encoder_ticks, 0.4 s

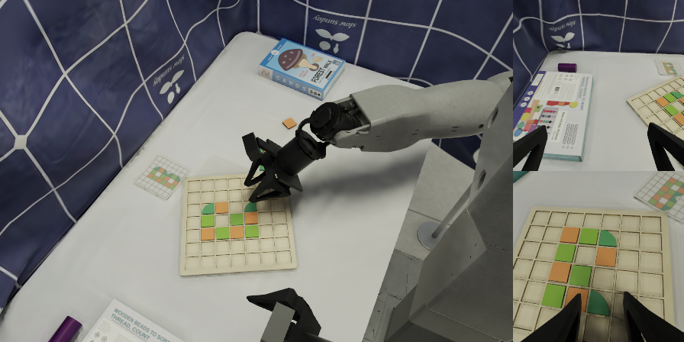R joints 1 -18 37 108 -21 -49 -4, 469 58 58, 54 50 -68, 61 -79 -10, 38. L joints -45 3 19 -135 11 23 11, 353 336 177, 93 0 -36, 1 -100 1, 89. Camera 274 453 757, 24 -52 -82, -90 -43 0
2061,1847,2467,3272,1807,1495,2005,38,1540,2081,2260,516,2178,2311,2177,89

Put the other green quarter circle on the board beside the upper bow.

2061,1832,2405,3249,1928,1550,2214,38,1538,2080,2265,518,2181,2304,2179,89
